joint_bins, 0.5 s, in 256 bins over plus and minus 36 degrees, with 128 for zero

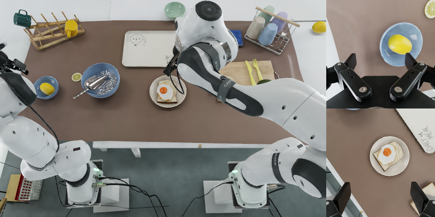R joints 26 -24 15 -120 11 114 -15, 344 -39 358, 18 25 -95, 82 -58 0, 87. L joints 14 5 21 -113 -13 110 50, 443 718 151, 0 -22 -98, -10 -97 22, 87. Camera -195 -18 1129, 42 2 -91, 1 -100 -2

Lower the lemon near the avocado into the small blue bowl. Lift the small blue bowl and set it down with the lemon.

128 128 128 128 128 128 128 255 128 128 129 129 128 127 129 254
